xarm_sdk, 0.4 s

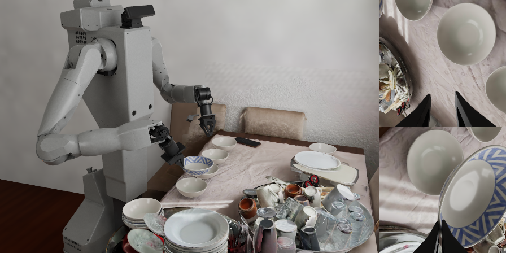R 449 -124 182, 21 45 -87, 42 76 49, 3. L 393 203 214, 39 -34 -86, -64 57 -51, 29. Camera 1336 -1410 935, -52 78 -34, 84 55 0
right.set_servo_cartesian([449.4, -123.7, 182.2, 150.4, -1.8, 151.9])
right.set_gripper_position(31)
left.set_servo_cartesian([392.8, 202.8, 213.7, -149.2, 0.3, -131.3])
left.set_gripper_position(271)

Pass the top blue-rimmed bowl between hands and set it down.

right.set_servo_cartesian([467.8, -47.5, 179.8, 150.5, -2.2, 163.7])
right.set_gripper_position(0)
left.set_servo_cartesian([401.0, 175.9, 218.9, -149.9, 0.2, -135.4])
left.set_gripper_position(275)
